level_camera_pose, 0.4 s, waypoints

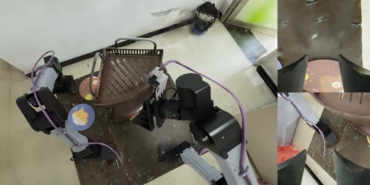R 2 465 75, -86 48 18, 47 62 63, 48. L -398 806 294, -21 98 -2, -13 -1 99, 55. Camera 838, 0 95 32, 100 0 0
R501616269414548518547562563048 L400702323479598498487499599055

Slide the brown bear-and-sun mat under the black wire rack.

R492605278411542519546581535047 L400706322476597494484502599056
